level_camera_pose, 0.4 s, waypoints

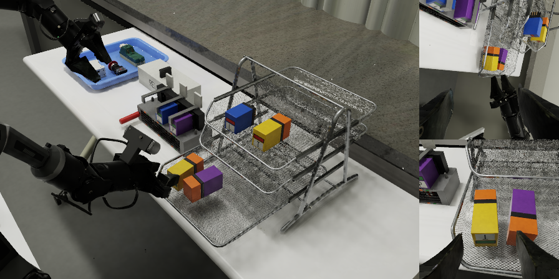R -93 595 664, 60 48 64, 73 0 -69, 52. L -254 457 875, 68 62 -39, 53 -79 -31, 69. Camera 704, 0 61 79, 100 -1 0
R477649416560548564573500431052 L437614469568562461553421469069

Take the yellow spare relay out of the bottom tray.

R482659424560551562572499431048 L437614469568562461553421469070
